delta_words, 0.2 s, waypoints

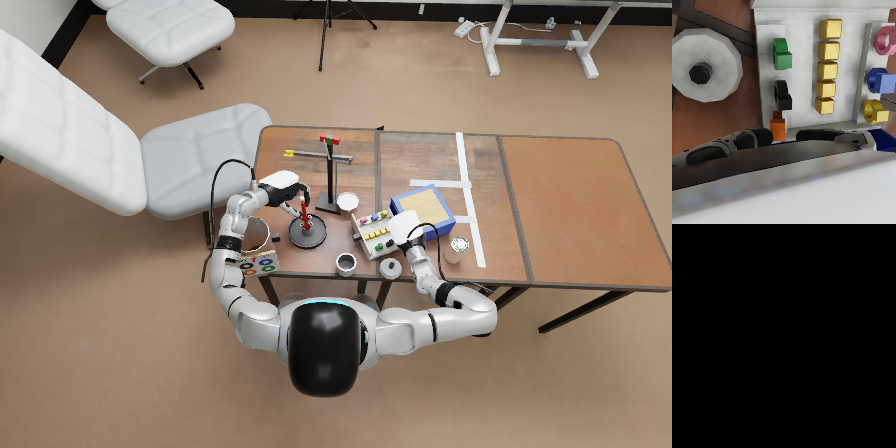R 198 1004 512, 0 97 25, -33 -23 91, 19, tips -19 119 167, -20 149 172, -20 111 95, -39 113 88, -57 125 83. L -94 931 571, 49 84 -24, 49 -3 87, 24, tips 5 117 169, 5 153 172, 13 112 98, 34 115 95, 53 125 92. Camera 1067, 0 87 49, 100 0 0

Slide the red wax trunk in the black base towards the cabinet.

R right 0 open 7t500500500i500499500l500500500 L right 2 down 7 near 1 tipaway 0 open 5t500501500i500499500
